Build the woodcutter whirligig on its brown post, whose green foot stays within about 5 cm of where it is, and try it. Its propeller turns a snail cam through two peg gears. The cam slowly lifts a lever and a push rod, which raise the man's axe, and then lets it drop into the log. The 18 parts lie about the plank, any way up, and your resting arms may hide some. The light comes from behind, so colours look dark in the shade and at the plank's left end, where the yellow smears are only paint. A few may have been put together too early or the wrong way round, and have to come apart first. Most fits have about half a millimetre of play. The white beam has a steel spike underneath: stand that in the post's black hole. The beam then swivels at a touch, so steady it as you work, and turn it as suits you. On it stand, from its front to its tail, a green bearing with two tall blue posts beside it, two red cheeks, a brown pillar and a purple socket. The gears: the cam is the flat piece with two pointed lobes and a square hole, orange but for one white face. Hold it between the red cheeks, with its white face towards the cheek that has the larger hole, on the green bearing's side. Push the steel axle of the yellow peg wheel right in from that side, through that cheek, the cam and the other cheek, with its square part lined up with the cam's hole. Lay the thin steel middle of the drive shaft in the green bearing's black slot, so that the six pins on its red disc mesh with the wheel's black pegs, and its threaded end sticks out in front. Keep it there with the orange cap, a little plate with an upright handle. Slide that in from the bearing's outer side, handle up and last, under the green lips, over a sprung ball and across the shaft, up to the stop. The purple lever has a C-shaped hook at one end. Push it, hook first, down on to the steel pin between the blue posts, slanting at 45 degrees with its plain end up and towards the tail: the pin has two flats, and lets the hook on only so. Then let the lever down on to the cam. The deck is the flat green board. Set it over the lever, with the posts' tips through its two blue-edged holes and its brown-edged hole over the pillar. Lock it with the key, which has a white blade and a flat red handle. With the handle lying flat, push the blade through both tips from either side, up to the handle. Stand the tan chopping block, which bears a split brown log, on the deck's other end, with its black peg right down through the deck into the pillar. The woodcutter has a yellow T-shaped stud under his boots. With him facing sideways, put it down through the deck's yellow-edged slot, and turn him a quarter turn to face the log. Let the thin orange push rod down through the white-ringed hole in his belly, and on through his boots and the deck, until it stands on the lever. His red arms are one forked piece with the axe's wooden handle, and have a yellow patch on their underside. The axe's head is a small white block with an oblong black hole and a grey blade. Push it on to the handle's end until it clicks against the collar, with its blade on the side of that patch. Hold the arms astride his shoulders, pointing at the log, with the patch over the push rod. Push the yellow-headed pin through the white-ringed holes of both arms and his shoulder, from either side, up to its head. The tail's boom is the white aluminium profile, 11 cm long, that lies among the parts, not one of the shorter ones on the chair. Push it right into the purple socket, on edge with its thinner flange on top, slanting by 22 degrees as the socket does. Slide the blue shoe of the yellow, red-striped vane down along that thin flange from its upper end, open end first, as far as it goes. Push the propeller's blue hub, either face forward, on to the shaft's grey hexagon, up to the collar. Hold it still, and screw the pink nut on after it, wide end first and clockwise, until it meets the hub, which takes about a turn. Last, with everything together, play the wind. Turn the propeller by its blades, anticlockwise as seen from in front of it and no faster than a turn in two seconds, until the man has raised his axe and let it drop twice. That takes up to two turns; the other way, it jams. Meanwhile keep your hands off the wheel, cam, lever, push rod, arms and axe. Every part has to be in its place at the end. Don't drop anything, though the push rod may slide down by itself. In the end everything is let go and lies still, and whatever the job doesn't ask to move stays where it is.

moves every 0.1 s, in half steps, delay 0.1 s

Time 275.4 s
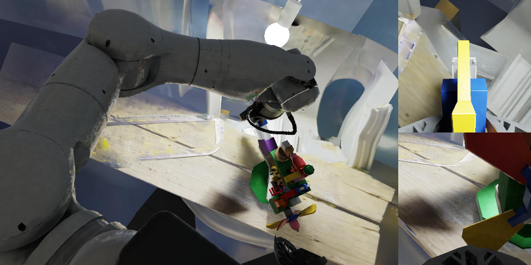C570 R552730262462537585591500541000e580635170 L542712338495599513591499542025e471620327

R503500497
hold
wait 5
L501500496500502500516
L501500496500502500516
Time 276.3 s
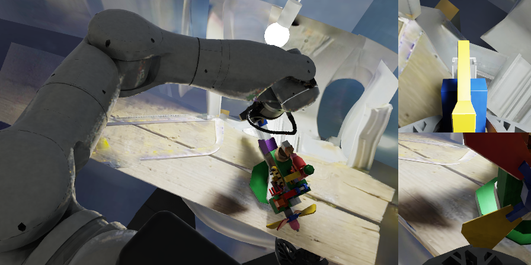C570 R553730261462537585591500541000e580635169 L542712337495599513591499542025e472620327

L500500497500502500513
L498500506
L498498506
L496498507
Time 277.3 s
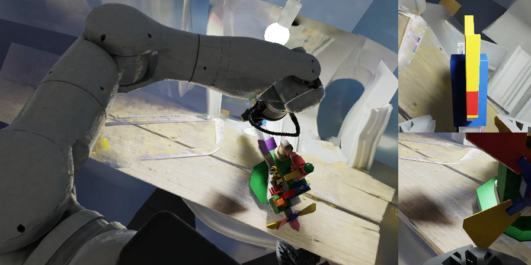C570 R553729259462537585591500541000e581634169 L543705334494599512592500540038e471617328

R508492481 L503424500
R506494487500500500514 L489440488514520493500
R503496490500500500508 L477458475527540486500
R504496493500502500508 L460482461531550484500
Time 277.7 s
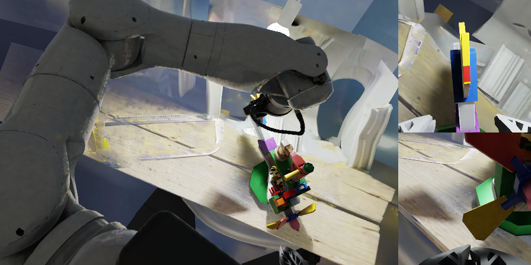C570 R555728256462537585591500541006e582631167 L542692332500598520595494531038e467611331

R505496491 L458494460531552484500e442466514
R504496493500500500508 L455498460533550486500e447468510
R504496493500500500507 L456498463534550487500
R504496493500500500509 L454502456532550487500
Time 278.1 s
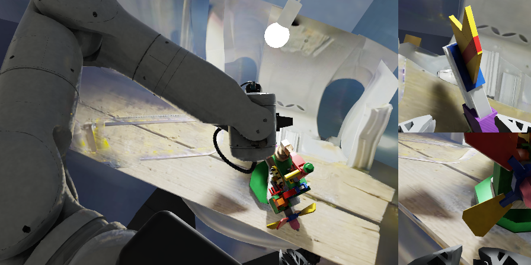C570 R556727254462537585591500541015e582630166 L536690324522589539597479491038e455606334

R503496490500500500506 L452502457532552487500
R505496491500500500509 L451502456532550487500
R504496493500500500507 L449504458532550487500
R504496493500500500509e493498489 L449506458530550489500
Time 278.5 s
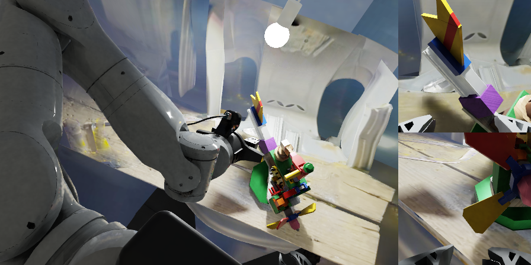C570 R556726252462537585591500541026e583629166 L529690315549574546583475450038e445604333

R504496493500500500506e493498489 L447508461532548490500e433504483
R502498491500500500509 L450508460532548490500e429506479
R502498491500500500507 L445514459530546489500
R505496491500500500510 L446512465532548487500
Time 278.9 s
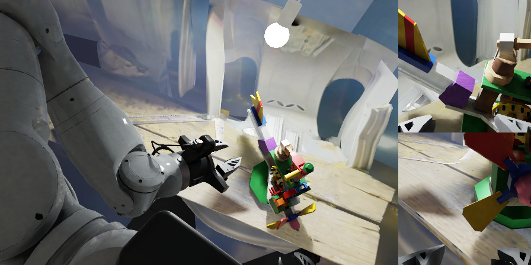C570 R557726251462537585591500541037e582628164 L521689306573556538555483418038e434604330

R504496493500500500506 L446514468533548489500
R502498494500500500506 L459512481526534493500
R501498496 L469510490519522495500
L486502498511512496500e478498489
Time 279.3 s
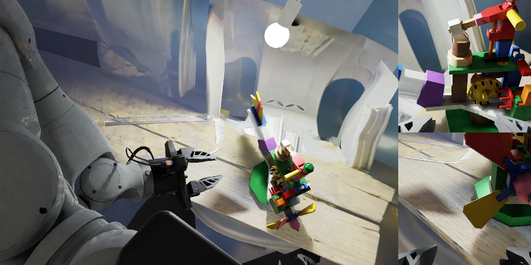C570 R558725249462537585591500541046e583627164 L514690298587544523527497404038e426603327

L491506508e482498490
L498502512
L499500510
L498500509
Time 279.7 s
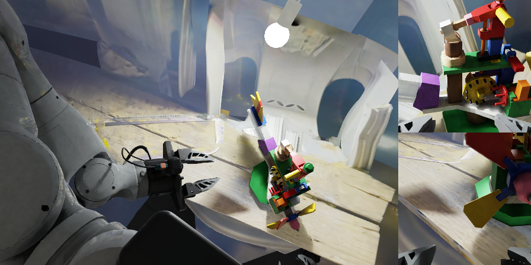C570 R558725249462537585591500541047e583627164 L512690297588542521523499403038e424603326

L498500509
L498500509
L498500509
L499500507
L500500506
L500500506
L500500506
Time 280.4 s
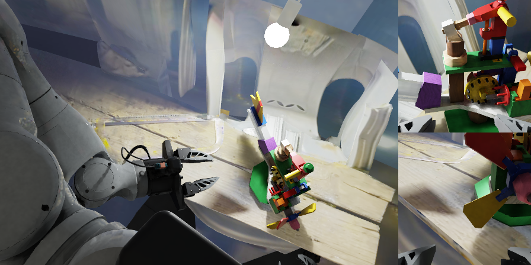C570 R558725249462537585591500541047e583627164 L512690298588542521524499403038e424603326

L499500504
hold
hold
hold
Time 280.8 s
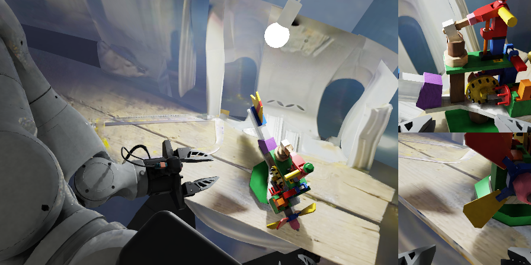C570 R558725249462537585591500541047e583627164 L512690298588542521524500403038e423603326

hold
hold
hold
hold
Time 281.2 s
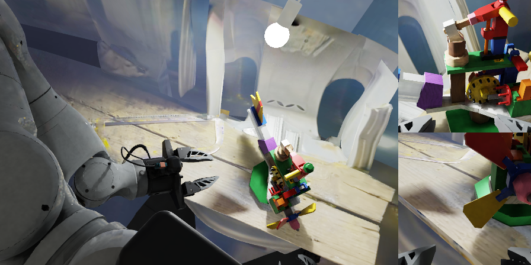C570 R558725249462537585591500541047e583627164 L512690298588542521524500403038e423603326

hold
hold
hold
hold
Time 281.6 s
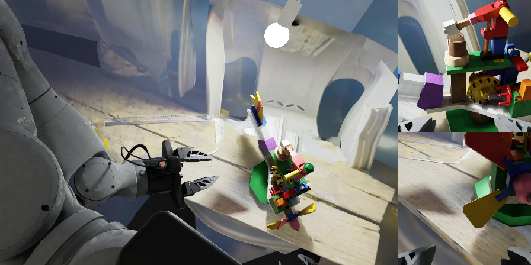C570 R558725249462537585591500541047e583627164 L512690298588542521524500403038e423603326

done
